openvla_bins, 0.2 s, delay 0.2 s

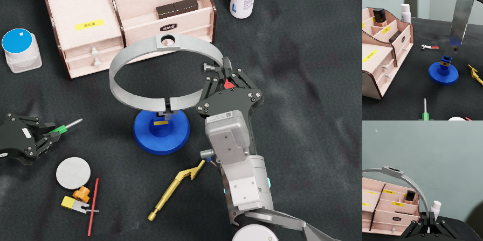R 57 -77 756, -15 -93 32, 95 -23 -22, 4. L -211 19 897, 72 -16 68, 53 76 -38, 11. Camera 860, 0 -45 -89

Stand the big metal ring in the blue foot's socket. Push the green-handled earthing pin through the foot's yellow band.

124 126 130 131 129 127 0 128 128 128 128 128 128 0
